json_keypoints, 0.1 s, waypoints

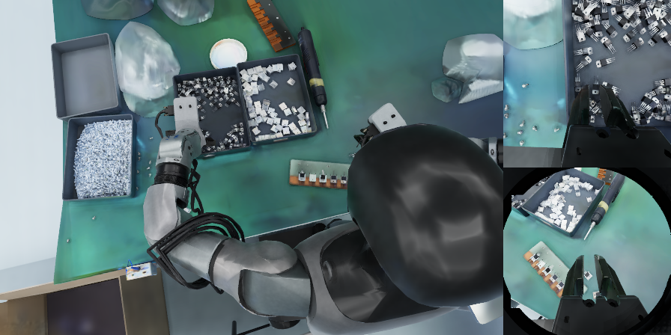R 244 -124 98, 63 32 -71, 46 -89 1, 15. L 350 242 16, 50 -3 -87, -8 -100 -1, 15. Camera 38 160 756, 26 -5 -96, -19 -98 0
{"right": {"points": [168.6, -162.3, 183.5, 235.8, -108.6, 97.9, 251.8, -139.3, 98.3]}, "left": {"points": [290.4, 246.2, 119.8, 348.9, 224.9, 15.8, 351.7, 259.6, 16.1]}}

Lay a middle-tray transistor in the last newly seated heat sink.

{"right": {"points": [168.4, -161.5, 183.5, 235.7, -108.3, 97.9, 251.4, -138.3, 98.3]}, "left": {"points": [289.6, 245.0, 118.5, 347.3, 222.7, 14.3, 350.4, 256.6, 14.3]}}
